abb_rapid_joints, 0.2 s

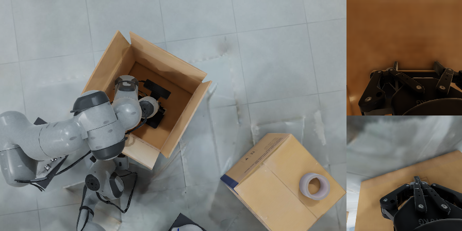R joints -37 -83 134 -119 68 165 71, 209 122 69, 61 5 -79, 18 96 20, 0. L joints -45 56 12 -127 20 190 118, 412 106 10, 16 1 -99, 7 -100 0, 88. Camera 317 3 1751, 6 -1 -100, 56 -83 4
T_ROB_R: MoveAbsJ [-37.2,-83.1,134.2,-118.6,68.4,164.8,70.5], vmax, fine, tool0;
T_ROB_R: g_MoveTo 0.0;
T_ROB_L: MoveAbsJ [-44.7,55.9,12.2,-126.9,20.5,190.1,117.9], vmax, fine, tool0;
T_ROB_L: g_MoveTo 87.6;

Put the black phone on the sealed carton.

T_ROB_L: MoveAbsJ [-41.3,54.3,8.7,-127.7,21.9,187.0,118.5], vmax, fine, tool0;
